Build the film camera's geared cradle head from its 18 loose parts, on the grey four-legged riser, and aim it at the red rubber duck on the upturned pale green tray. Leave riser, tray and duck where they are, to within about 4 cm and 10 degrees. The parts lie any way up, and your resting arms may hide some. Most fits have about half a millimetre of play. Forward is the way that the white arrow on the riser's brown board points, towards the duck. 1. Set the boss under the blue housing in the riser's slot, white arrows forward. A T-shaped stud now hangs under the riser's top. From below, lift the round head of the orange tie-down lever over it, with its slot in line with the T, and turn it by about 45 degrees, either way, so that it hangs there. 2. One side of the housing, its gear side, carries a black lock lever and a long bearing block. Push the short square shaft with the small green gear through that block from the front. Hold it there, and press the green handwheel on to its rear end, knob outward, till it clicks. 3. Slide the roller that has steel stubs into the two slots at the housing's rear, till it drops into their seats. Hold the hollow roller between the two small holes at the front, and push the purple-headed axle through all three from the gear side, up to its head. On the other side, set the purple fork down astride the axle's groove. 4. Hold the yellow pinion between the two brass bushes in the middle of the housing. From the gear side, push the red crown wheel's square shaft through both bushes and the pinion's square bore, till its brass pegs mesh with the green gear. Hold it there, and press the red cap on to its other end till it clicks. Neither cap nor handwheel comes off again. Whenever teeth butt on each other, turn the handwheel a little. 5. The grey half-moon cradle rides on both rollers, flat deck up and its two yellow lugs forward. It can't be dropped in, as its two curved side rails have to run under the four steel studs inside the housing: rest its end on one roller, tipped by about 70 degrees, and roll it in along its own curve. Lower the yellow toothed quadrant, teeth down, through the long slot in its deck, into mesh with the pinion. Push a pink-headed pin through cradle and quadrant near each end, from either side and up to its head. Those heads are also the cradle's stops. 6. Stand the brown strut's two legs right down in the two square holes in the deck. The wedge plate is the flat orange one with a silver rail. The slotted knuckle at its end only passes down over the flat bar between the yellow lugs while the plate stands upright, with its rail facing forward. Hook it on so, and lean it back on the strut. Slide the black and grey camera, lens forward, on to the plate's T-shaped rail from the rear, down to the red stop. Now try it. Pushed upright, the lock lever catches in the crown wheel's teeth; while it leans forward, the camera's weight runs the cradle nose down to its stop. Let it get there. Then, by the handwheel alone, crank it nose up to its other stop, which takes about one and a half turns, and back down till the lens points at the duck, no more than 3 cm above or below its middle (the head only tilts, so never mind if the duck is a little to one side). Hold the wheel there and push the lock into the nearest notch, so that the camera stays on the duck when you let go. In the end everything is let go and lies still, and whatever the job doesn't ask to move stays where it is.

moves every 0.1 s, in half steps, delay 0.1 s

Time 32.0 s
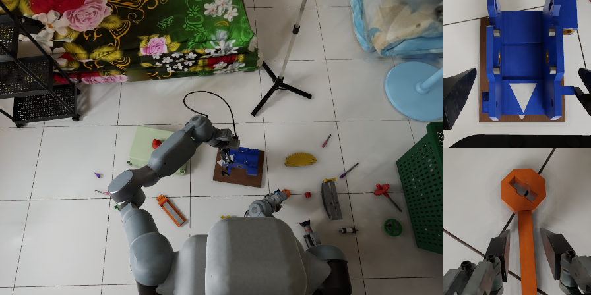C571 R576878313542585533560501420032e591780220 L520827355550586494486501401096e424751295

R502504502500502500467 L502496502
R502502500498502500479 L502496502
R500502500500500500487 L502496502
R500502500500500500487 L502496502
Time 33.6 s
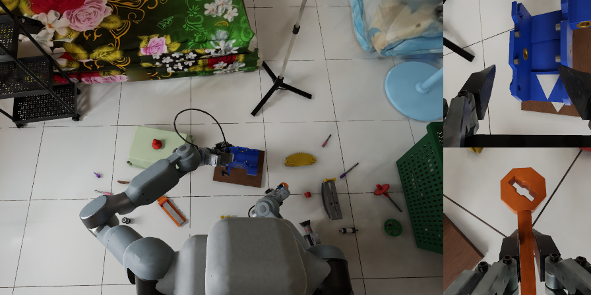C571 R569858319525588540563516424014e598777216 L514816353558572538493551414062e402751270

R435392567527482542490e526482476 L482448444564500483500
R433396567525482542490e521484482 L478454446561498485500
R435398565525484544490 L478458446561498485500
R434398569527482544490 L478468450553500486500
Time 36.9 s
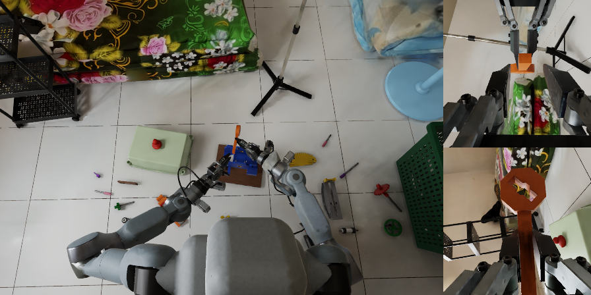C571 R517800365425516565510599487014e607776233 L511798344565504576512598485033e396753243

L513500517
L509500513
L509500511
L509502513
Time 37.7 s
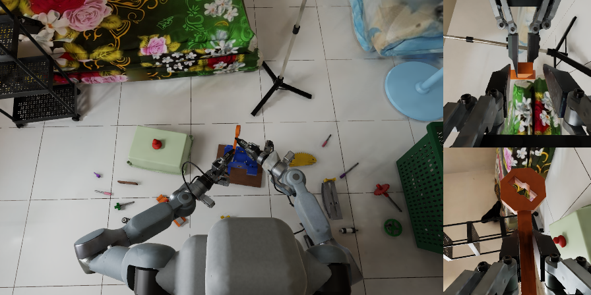C571 R517799365425516565510599487014e607776233 L516798349565504576512598485033e399757246

L500500504500500500468
L500500502500500500480
L500502502498500500487
L500502502498500500487
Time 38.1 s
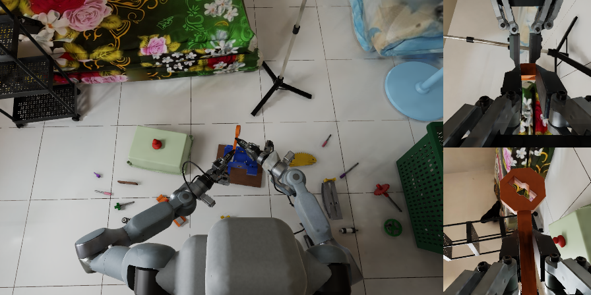C571 R517800365425517565511599487014e607776233 L516798349565503576512598485014e399757247

L500500502500500502487
hold
hold
hold
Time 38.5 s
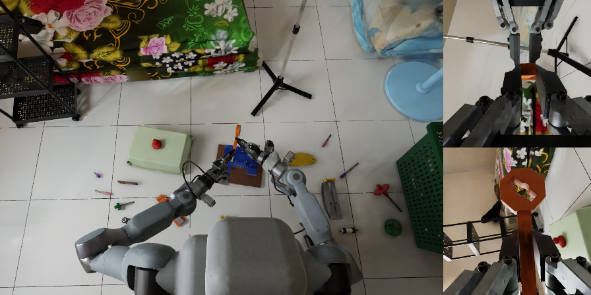C571 R518799365426516565510599487014e607776233 L516798350565504576512598485014e399757247

hold
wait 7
R498500500500500500514
R498500500500500500513
R498500500500500500510
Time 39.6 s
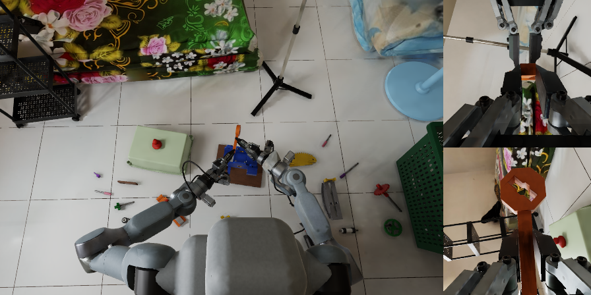C571 R517799365425516565510599487018e607776233 L516798350565504576511598485014e399757247

hold
hold
hold
hold
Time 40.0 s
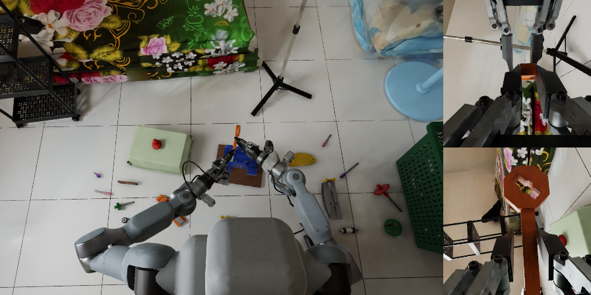C571 R517799365425516565510599487024e608776233 L516798350565504576511598485014e399757247

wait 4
R504500496
R508500495
R517498485e538480497
R524496480e551472494
R524498472
R525496468
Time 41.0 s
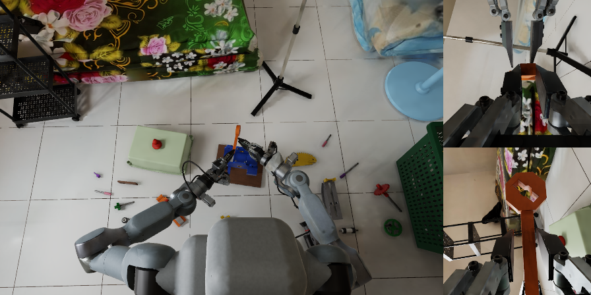C571 R521798362426516565510599487024e613773232 L516798350565504576511598485014e399757247

R526496472 L490496477504500504490
R522496478e541472491 L481494454509498511490
R511498487e536474503 L477502430522498532490
R501502492 L480506416532500547490
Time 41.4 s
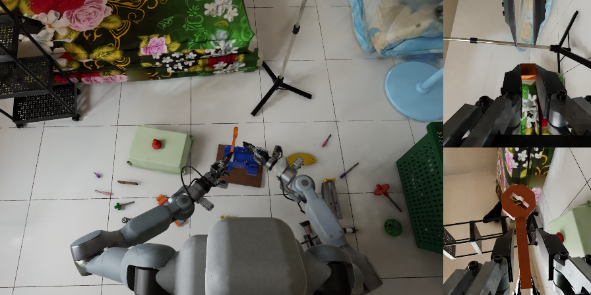C571 R526797358426516565510599487024e619769229 L513797344564504577504600492014e396754244

R496498496 L484512421532502553490
L487520431528504556490
L491522441526506554490
Re517488509 L492524449524506552490e488484475
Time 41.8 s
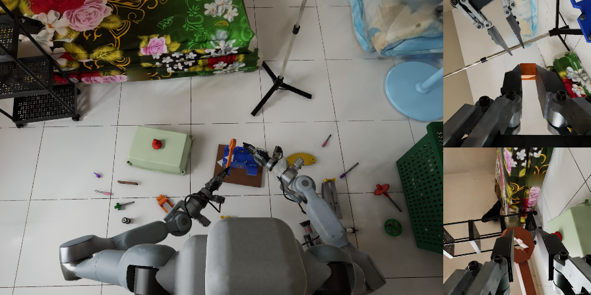C571 R526798358426516565511599487024e621767229 L509799330562510577464592517014e391747241

Re519486512 L492532453522510556490e490486469
L485540455520512558490
L485548461522518558490
L489558461522524558490
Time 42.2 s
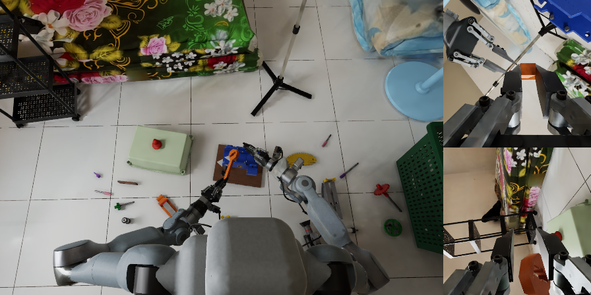C571 R526798357426516565510599487024e623766230 L507806321562523575433565536014e388743238

L486572471520528558490e496492498
L484586475520532556490e500498500
Re511492509 L477604486518532550490
Re513490509 L478620494517534545490
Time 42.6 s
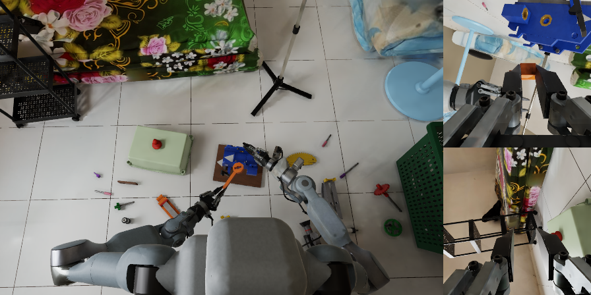C571 R526797357426516565510599487024e623766231 L505820315566538565425527561014e388742239

L480622504513530533490
L481620513510524525490
L479616516507516519490
L481608519503510512490
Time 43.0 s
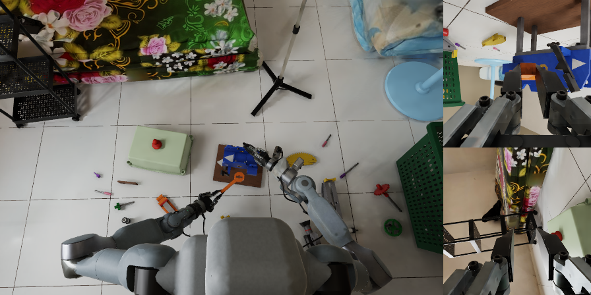C571 R526797357426516565510599487024e625765232 L503843316569547554436505577014e392748243

L482596519502506506490
L484584521502504504490
L492558525
L502534530
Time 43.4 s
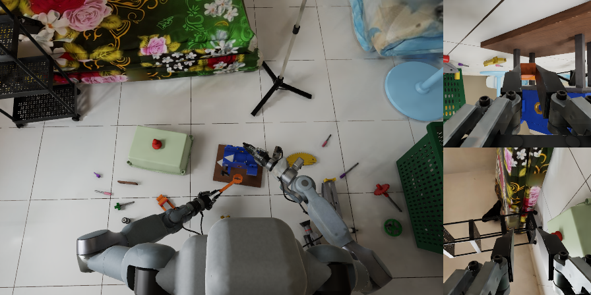C571 R526797357426516565510599487024e625765232 L501862320570550552440501580014e399757247

L504512520
L499504510
L496502502
hold
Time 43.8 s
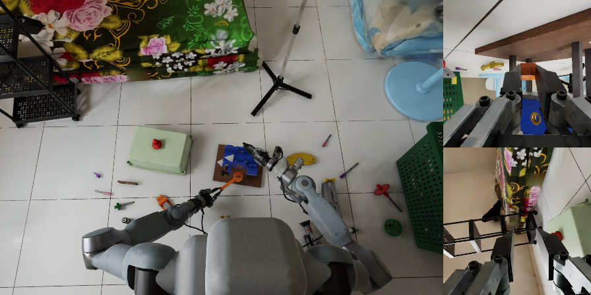C571 R526797357425516565510599487024e625765232 L502863322570550552440501580014e402759249

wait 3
L499500516
L502498530498500498490
L505496544
L506498551
L506498549
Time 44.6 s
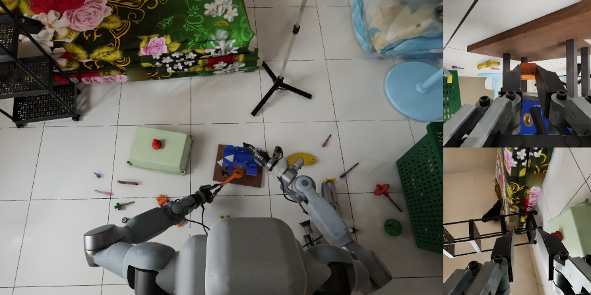C571 R526797357425516565510599487024e625765232 L503863330570549551440503580014e403760252

L505498541
L502500530
L502500524
L502500520
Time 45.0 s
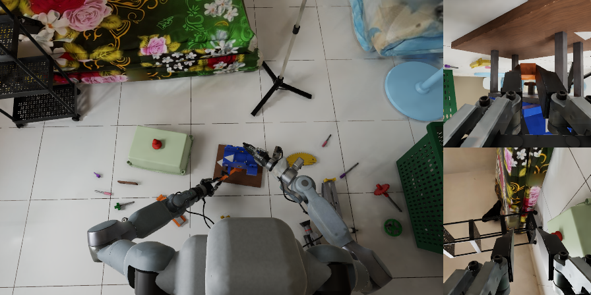C571 R526797357425516565510599487024e625765232 L503862336570549551440502580014e405761255

L502498520
L503500514
L503500514
L503500514
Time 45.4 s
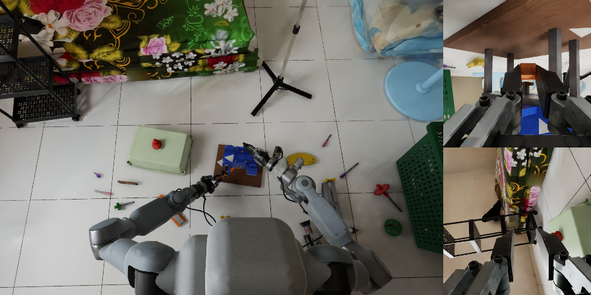C571 R526797357425516565510599487024e625765232 L504862339570549551440502580014e406761256

L501500512
L501500508
L502500506
L502500506
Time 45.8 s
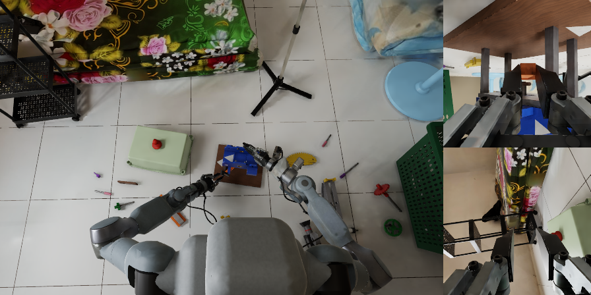C571 R526797357425516565510599487024e625765232 L504862341570549551440502580014e406762257

L502500504
hold
hold
L504500502
L506498502500502502490
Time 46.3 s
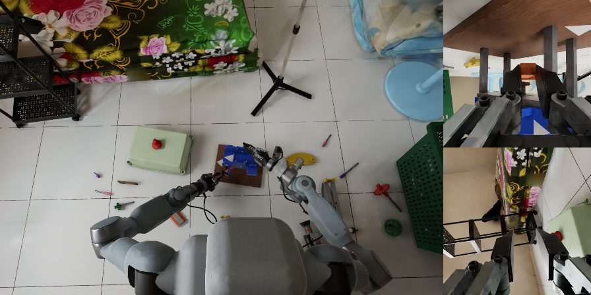C571 R526797357425516565510599487024e625765232 L504862341570549551440502580014e407762257

L504496502
L502492500
L498494498
L498494498
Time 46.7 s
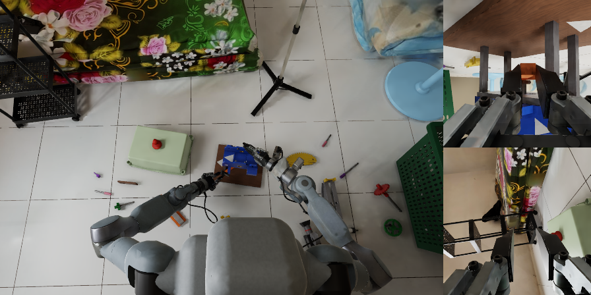C571 R526797357425516565510599487024e625765232 L505861342570550551440502580014e407761258

L500492500
L500488500
L500486500
L502486502
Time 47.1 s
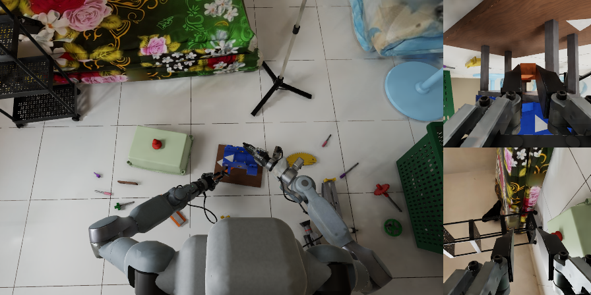C571 R526797357425516565510599487024e625765232 L504860341570551551440502580014e405760257

L502486502
L502484502
L502484502
L502484502
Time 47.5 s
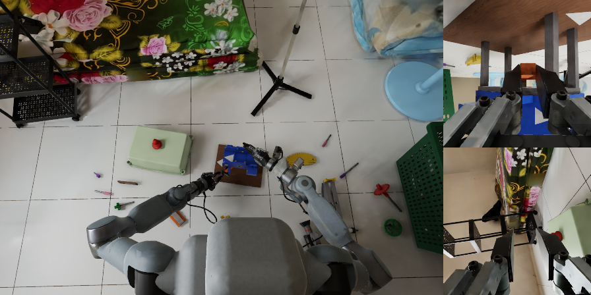C571 R526797357425516565510599487024e625765232 L505858341570551551440502580014e404760257

L502484502
L502486502
L502490502
L502494502
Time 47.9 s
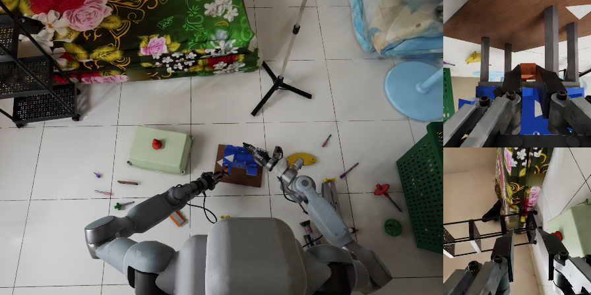C571 R526797357425516565510599487024e625765232 L505856341570551551441502580014e403759257

L502494502
L502494502
L502496502
L502496502
L502496502
L502496502
L502496502
L502496502
L502496502
L502496502
L500496502
L508496497502490498490
L515498491502480498490
L521498484502472498490
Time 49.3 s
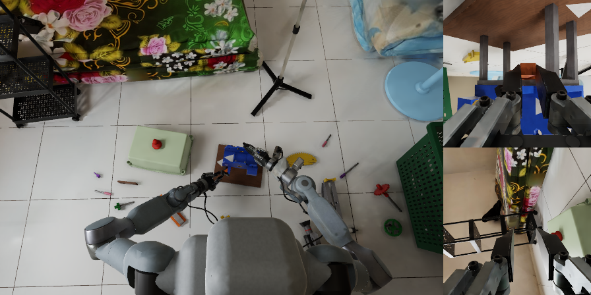C571 R526797357425516565510599487024e625765232 L505856341568550554437501578014e404759255

L525496482500468498490
L527496482500466498490
L529496484500466498490
L529496486500466498490
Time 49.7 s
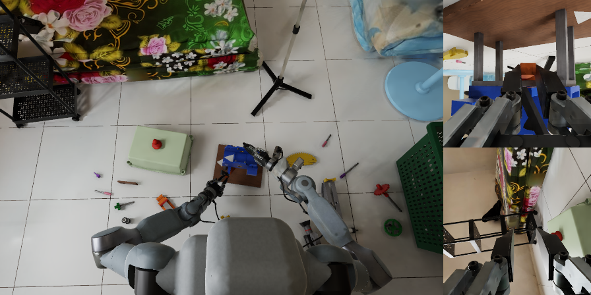C571 R526797357425516565510599487024e625765232 L509856336553550569421501561014e409765249

L531496488500466498490
L531496490500466498490
L531496494502468500490
L520496500502480500490
